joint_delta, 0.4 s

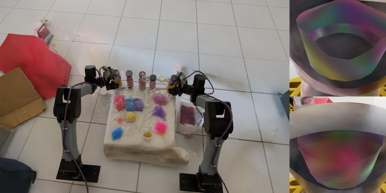R joints 4 128 77 23 -55 -21, 524 -142 89, 45 85 -27, 87 -48 -5, 54. L joints 1 135 86 15 61 27, 544 179 70, 42 -87 -27, -89 -45 5, 50. Camera -87 -27 971, 50 3 -87, 8 -100 1

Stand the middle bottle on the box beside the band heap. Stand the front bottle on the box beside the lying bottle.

R505528514573486507495 L494494510536522503496
